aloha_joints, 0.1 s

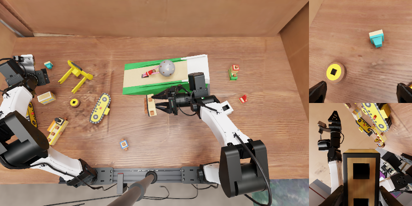R joints 10 89 50 -16 -73 80, 287 -35 189, 2 97 -24, -68 -16 -71, 31. L joints 31 109 75 -9 1 21, 449 520 129, 65 35 -68, 26 -94 -24, 71. Camera 53 -33 850, 33 0 -95, -1 -100 0
[0.539, 1.909, 1.316, -0.155, 0.026, 0.371, 0.82, 0.176, 1.548, 0.864, -0.271, -1.276, 1.402, 0.36]

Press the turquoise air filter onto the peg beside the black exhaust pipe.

[0.516, 2.007, 1.273, 0.052, 0.052, 0.189, 0.82, 0.176, 1.548, 0.864, -0.271, -1.276, 1.402, 0.00]
